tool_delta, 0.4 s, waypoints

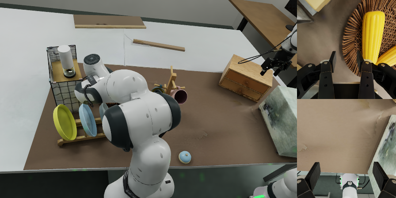R 776 598 820, -1 100 -4, 99 2 16, 87. L -115 880 763, 7 97 24, 29 -25 92, 43. Camera 966, 14 74 66, 98 -18 0

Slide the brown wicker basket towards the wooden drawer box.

L499502551498500498500
